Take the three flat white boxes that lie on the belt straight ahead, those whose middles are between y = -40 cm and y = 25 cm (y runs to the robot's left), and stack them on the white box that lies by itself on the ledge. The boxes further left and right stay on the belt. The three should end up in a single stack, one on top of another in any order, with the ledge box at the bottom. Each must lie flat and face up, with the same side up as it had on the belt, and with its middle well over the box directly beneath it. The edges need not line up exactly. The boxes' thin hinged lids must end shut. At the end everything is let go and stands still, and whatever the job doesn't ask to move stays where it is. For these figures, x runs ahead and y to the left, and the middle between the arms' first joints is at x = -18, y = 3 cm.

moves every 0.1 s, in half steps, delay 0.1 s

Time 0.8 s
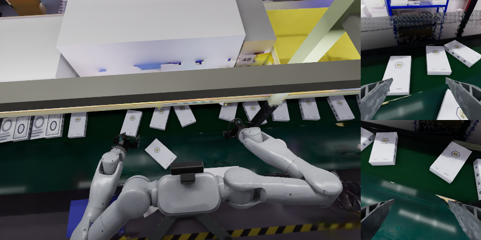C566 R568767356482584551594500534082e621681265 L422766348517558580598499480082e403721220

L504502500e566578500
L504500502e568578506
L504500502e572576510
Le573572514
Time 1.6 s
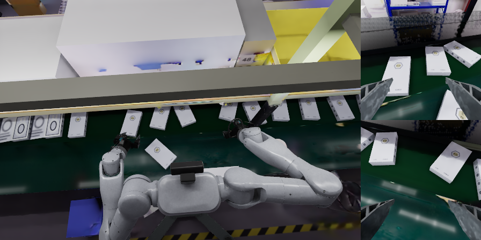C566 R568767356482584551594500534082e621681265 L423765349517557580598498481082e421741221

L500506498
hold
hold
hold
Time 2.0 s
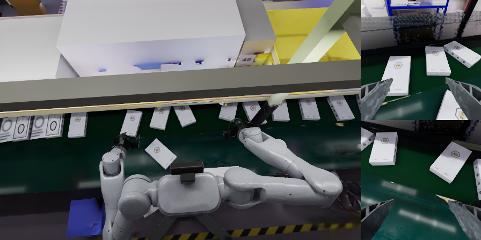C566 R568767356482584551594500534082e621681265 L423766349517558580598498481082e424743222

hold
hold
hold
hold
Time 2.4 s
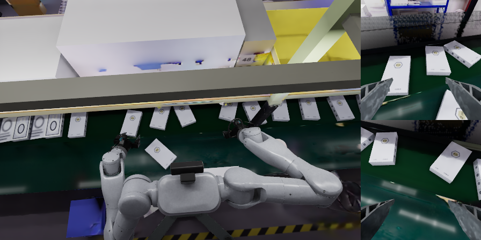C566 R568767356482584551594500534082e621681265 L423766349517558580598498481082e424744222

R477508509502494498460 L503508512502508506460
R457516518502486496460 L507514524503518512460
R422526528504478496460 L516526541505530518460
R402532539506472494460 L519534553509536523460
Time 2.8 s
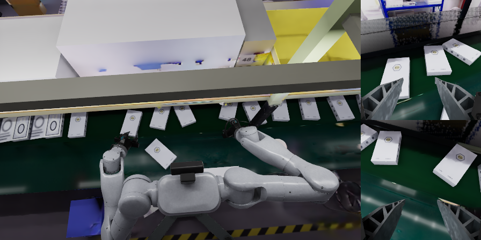C566 R563769359481584551592497539043e621686270 L424768352520557579596504472043e420743225

R382538542506468494472 L521540559509542526471
R375540545508466494489 L521542561508544528488
R371540545506466494500 L519540563508544530500
R372540543506466494500 L521542563508542528500
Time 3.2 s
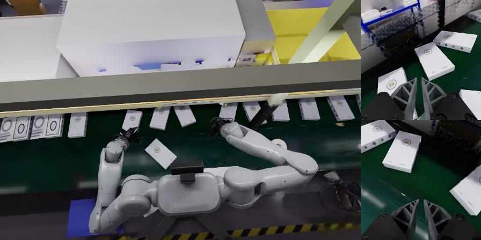C566 R542777368475582551581488558007e617702287 L428776364533557576581524447007e407740238

R369538545508464494500 L519540565508542528500
R372540543506466494500 L519540565508544528500
R373538545506466492500 L516536567510544531500
R373536545508466492500 L516538567510542529500
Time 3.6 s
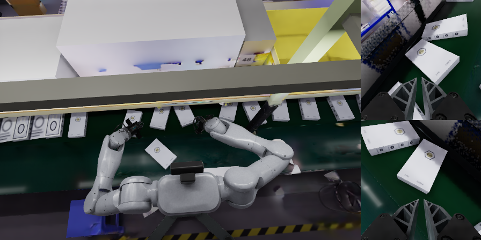C566 R518785377468582548563480575007e604716305 L432785377543560567554543428007e400738256

R375534545508466492500e407506589 L518536567508542528500
R379534546506466492500e401494587 L520536567509542526500
R385530550511466491500 L522532567511542527500
R387528546511468491500 L521534563509540526500
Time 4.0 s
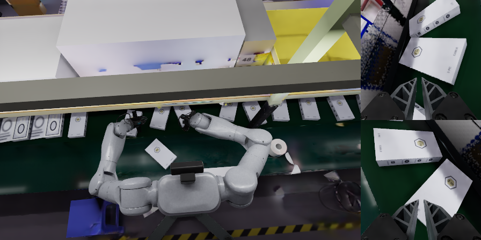C566 R495794386462581544542473587007e586719321 L436793389549566557519556419007e402738275

R402528535506472492500 L519528555509536523500
R414522533506476494500 L515522549507530518500
R438516527506482494500 L512516535505522512500
R451512517504486494500 L511510527503516510500
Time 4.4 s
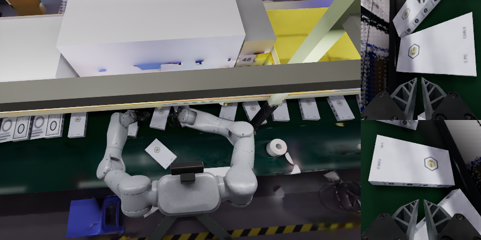C566 R478799393458581540524467591007e569718330 L439799399552571548490561422007e409737291

R475506509502494498500 L505508512502508506500
R490500503 L506500506
hold
hold
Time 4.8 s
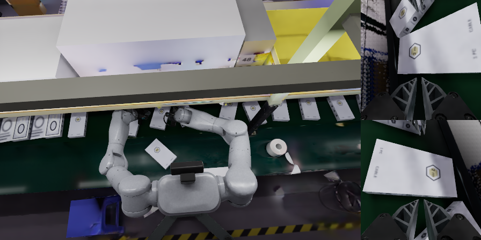C566 R473800394457581540520466592007e562718331 L439800402551572547484562423007e411736296

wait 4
R500522504 L504522502
R500542508 L508544506
R498560506 L510556505
R494562506 L510556505
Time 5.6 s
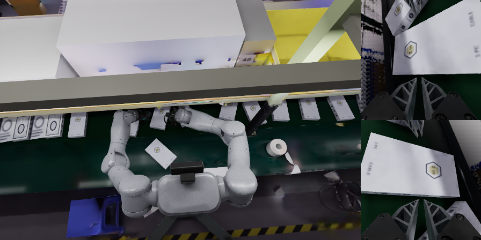C566 R473805396457581540521466592007e560720331 L440806403551572547483562423007e413736297

R490542501 L510536503
R488520497 L512516499
R488506499 L510502501
R490502499 L510502499
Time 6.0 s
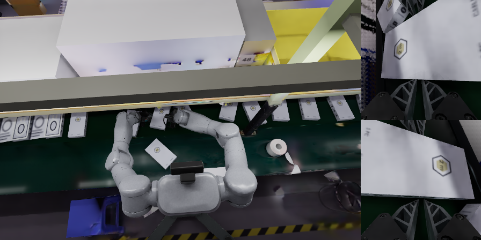C566 R471812397457581540521466592007e555723330 L442812403552572547484562423007e417737300

R492500500 L510500497
R490500499 L510498497
R490496499 L510496497
R488492499 L512494497
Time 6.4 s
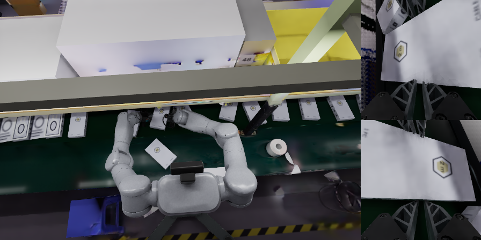C566 R471812397458581540521466592007e553723330 L443812403551572547484562423007e417738299

R488476499 L510480497
R486462499 L510466499
R486452501 L508458500
R486452499 L508458500
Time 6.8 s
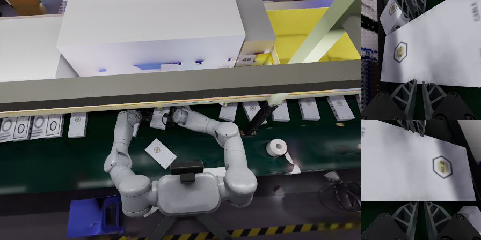C566 R471809397459582540520466592007e554722331 L444808402550573547484561422007e415738297

R488466499 L508474500
R488482499 L508490500
R488490497 L510498499
R488490497 L508498498
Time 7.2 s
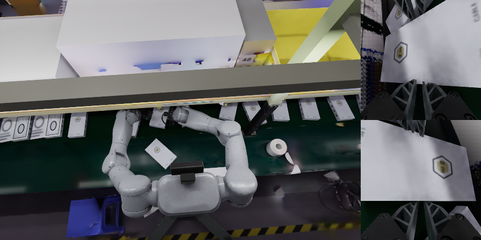C566 R470805397459582540520466592007e556720331 L444804402551572547484561423007e413737296

R488490497 L508498498
R486490497 L508498498
R486490497 L508498498
R486490497 L508498498
R488486491500494502500 L509494490
R489482485500492502500 L509488482500498498500
R491480474502488502500 L510486466500492496500
R494480466502484502500 L511484452500490496500
R495478452500478502500 L512484433500486496500
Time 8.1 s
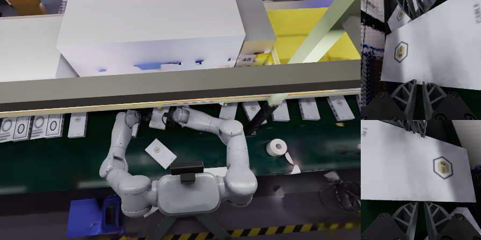C566 R470803394457582538516466593007e559718332 L444802398549572549488561422007e410739289

R495476444500474502500 L512482423500484494500
R497478436500472502500 L515486409500482494500
R498480432500470502500 L515486403500480494500
R498482426500468502500 L518488393500478494500
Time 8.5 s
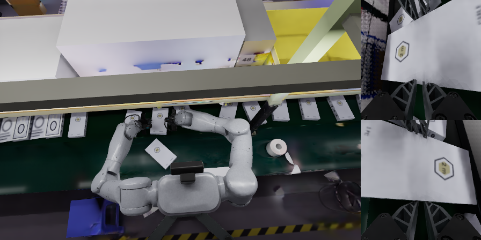C566 R471800383451582529499466594007e566715332 L444798383543571557502562421007e403739271

R496482422502466502500 L518490389500476494500
R496486422500468502500 L520494389498478494500
R496488424500468502500 L520494393498480494500
R494490426500468502500 L520496395500480494500
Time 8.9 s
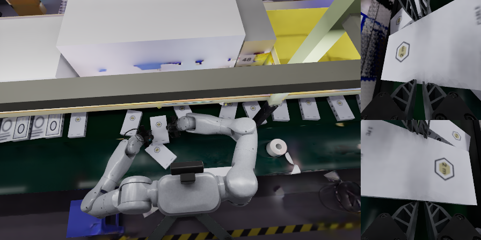C566 R471797368446582518479466591007e572711332 L445796363533569565519562424007e398735250

R494492424498468502500 L522498395500478494500
R492496421498468502500 L522502393498478492500
R492498419500468502500 L524502395500476492500
R492504421500470502500 L521508399500478494500
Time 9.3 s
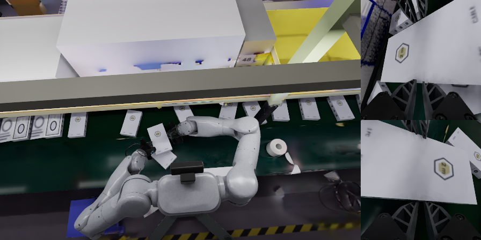C566 R471797355443582506460466585007e574708332 L447796344523567571534562430007e399728232

R494508424498472500500 L523512405500478494500
R494514434498476500500 L520516423500482494500
R491520443498478502500 L517522437498486494500
R492524460498486502500 L512524461500492496500
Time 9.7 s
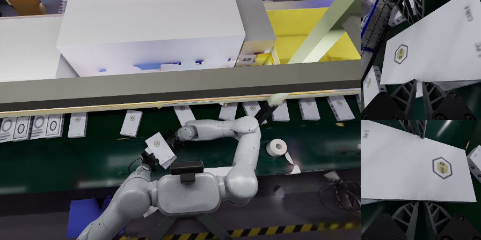C566 R471799343443582496446465576007e574708332 L449799327514566574546562436007e406724218

R496528472498492500500 L511524479
R495518482 L508516492
R497510488 L504506498
R496504492 L504498502
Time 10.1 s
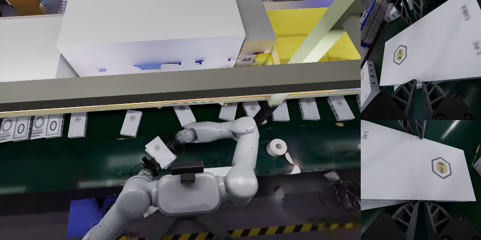C566 R471803339443582494442466574007e573710332 L450804322512566574548561437007e408723215

R496502492 L504496502
R496502492 L504496504
R497502490 L504496504
R497502490 L504496504
R497502490 L504496504
R497500490 L504496504
R497500490 L504496504
R502502496 L498498498
R510504501 L492498494
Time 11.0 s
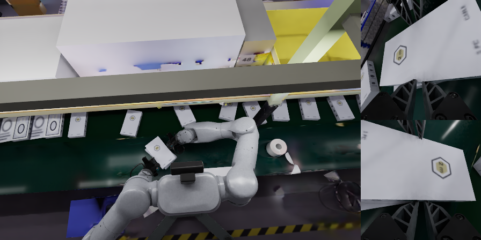C566 R471804339443582494442466574007e573710332 L450804322512566574548561438007e408723215

R518502507 L485498487
R525502515 L477498485
R528496532504504498500 L480472505498502500500
R530492540506506498500 L485444527494504498500
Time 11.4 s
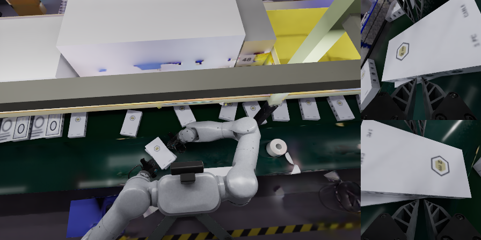C566 R473803340442581492442465574007e574709331 L447803320514566574549560437007e407720214

R543488562510510499500 L500428568494508496500
R554486583514514499500 L513430593494512496500
R555490589514514499500 L522442603498510498500
R554494583512514499500 L527460596498508498500
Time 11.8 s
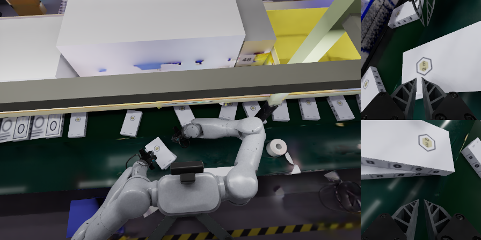C566 R480801352442581502447460575007e579706330 L449792332521570568548554431007e401722223

R550498577512512499500 L535478588498508496500
R548500575510512499500 L533486588498508498500
R550500579510512499500 L539494588496508498500
R554500581512512499500 L543496592496506496500
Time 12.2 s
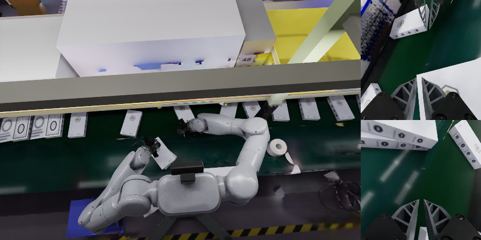C566 R489800367442581512453455576007e583705329 L457789348527572564545549426007e400734241

R559502589512514499500 L549504603496508496500
R563504596512514499500 L556510609494508494500
R567506602514516499500 L562516617494508494500
R569508602514516499500 L566520622492510494500
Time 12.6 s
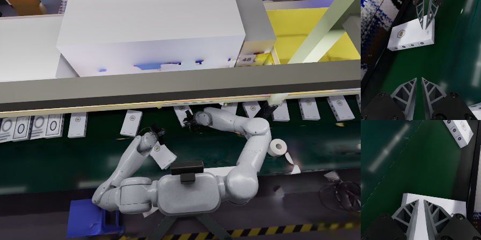C566 R499799385443579524459448575007e584704328 L468791368534574558542544420007e407744263

R565508594514516497500 L562526613492510494500
R559506587512514497500 L554526605494508494500
R546504569510510499500 L542528582494506496500
R539504558508510498500 L533524566494504498500
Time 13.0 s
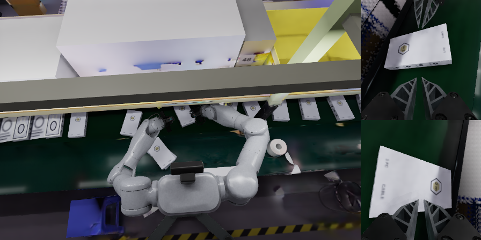C566 R511800403447576537466441574007e583706328 L480797389541575552538537415007e419748285

R528504538506506498500 L522520547496504498500
R520502529504506498500 L514514537496502498500
R513504515 L503510518
R506504504 L502502508
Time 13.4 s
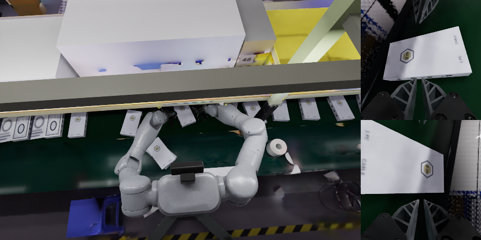C566 R515800411449575542469438573007e581707329 L484800397544576548537534413007e426747295

R504504500
R504504500
R504504500
R506504500
R504502500
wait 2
R500522502 L498520504
R498542506 L499540510500502502500
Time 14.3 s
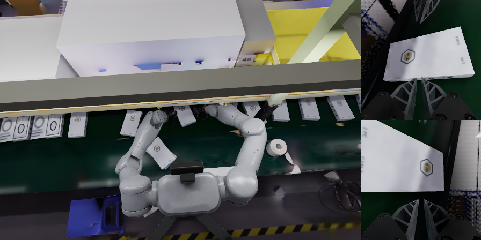C566 R516800411449575542470438573007e580708329 L485801398544576548537534413007e427746296

R490558503 L501554510
R486562501 L503556510
R486542495 L508538506
R486522491 L510518505
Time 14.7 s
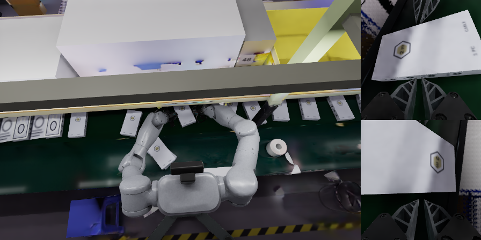C566 R515810412449575542470439573007e574714330 L485811400544576548536534413007e431747297

R488504495 L512502507
R490502497 L508500504
R488500497 L508498502
R488498495 L508498504
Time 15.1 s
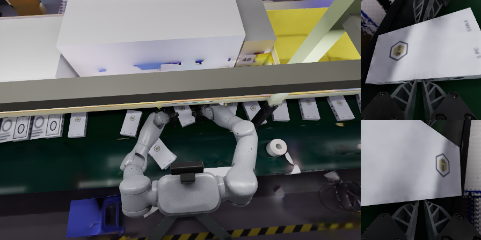C566 R513812412450575542470439573007e573715330 L487812401544576548536534413007e433747299

R488494495 L510494505
R488492493 L510492505
R488478495 L510476503
R486466495 L512462503
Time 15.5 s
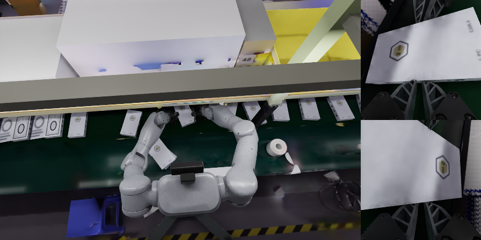C566 R513811411451576543470439573007e573715330 L487812401543577547536534413007e433746299

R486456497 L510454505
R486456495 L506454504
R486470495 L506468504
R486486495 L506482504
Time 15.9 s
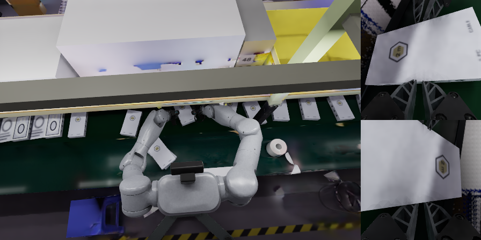C566 R513805412451576543470439573007e577711330 L487805401543577547536534413007e432746299

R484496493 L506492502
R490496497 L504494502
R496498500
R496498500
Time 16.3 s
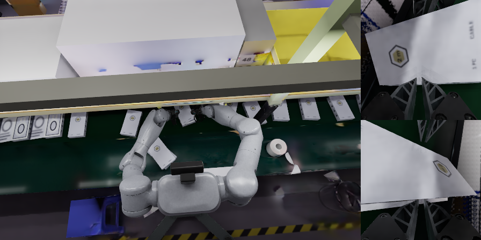C566 R511804411450575542469439573007e577710330 L488804402543576548536534413007e432746299

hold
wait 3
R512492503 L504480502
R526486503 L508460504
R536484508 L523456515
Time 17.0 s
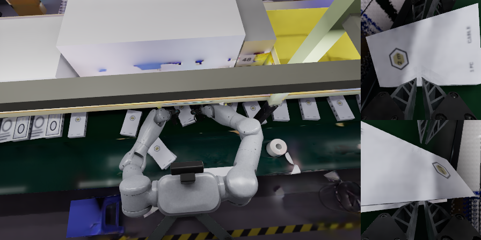C566 R512803411449575542469439573007e578710330 L489801401544576547535534413007e432745300

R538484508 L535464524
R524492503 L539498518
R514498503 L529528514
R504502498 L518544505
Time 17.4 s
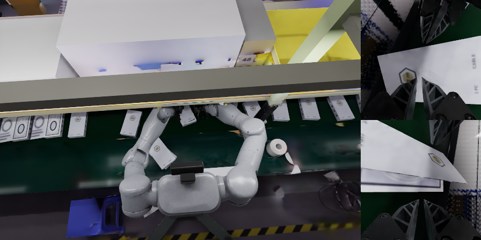C566 R516800412449575542470438573007e581708329 L496797405544576548536534413007e436744304

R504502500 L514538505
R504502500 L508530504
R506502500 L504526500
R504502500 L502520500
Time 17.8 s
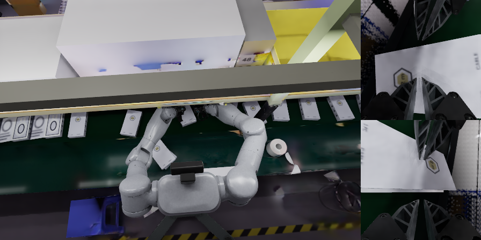C566 R516800412449575542470439573007e581708329 L498804406544576548536534413007e440744305

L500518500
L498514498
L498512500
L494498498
